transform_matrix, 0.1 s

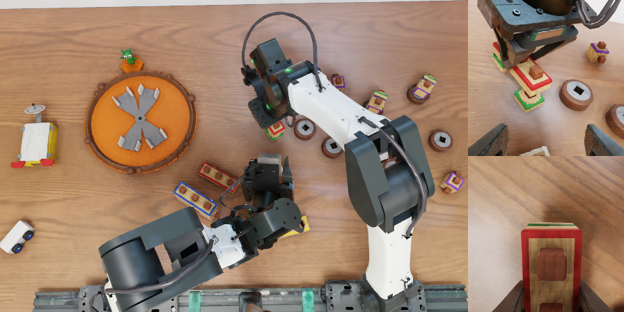R 411 -48 52, 21 12 -97, 51 -86 0, 31. L 281 -54 90, 92 -24 -30, -17 -96 24, 50. Camera 23 33 887, 32 0 -95, -1 -100 0
right matrix: 0.837 0.506 0.208 0.411 0.492 -0.862 0.119 -0.048 0.240 0.002 -0.971 0.052; gripper: 0.031
left matrix: 0.342 -0.167 0.925 0.281 0.174 -0.956 -0.237 -0.054 0.923 0.242 -0.298 0.090; gripper: 0.050

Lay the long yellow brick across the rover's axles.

right matrix: 0.839 0.505 0.202 0.412 0.490 -0.863 0.123 -0.048 0.237 -0.004 -0.972 0.050; gripper: 0.000
